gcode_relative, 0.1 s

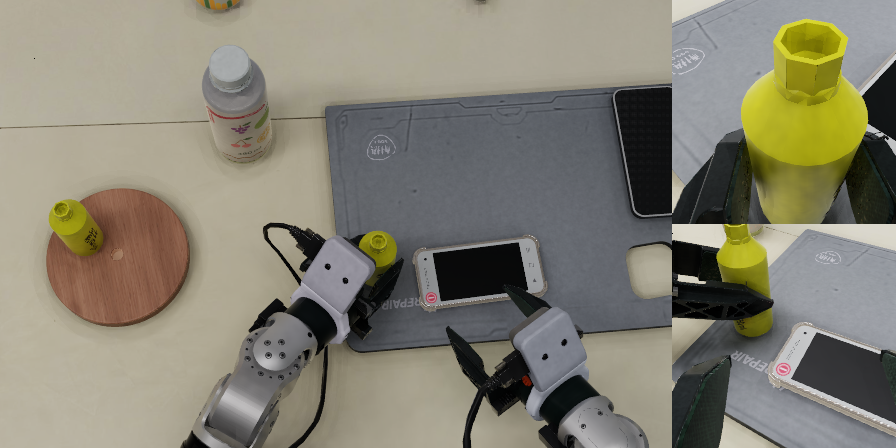R 267 -117 100, 77 54 -35, 58 -82 -1, 64. L 341 -26 54, 70 -61 -37, -65 -76 1, 36. Camera 68 21 962, 32 0 -95, -1 -100 0

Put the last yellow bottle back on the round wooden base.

T1 G91 G1 X0.0 Y0.0 Z0.0 A0.0 B0.0 C0.0 S64.2
T2 G91 G1 X0.0 Y0.0 Z0.0 A0.0 B0.1 C0.0 S0.0
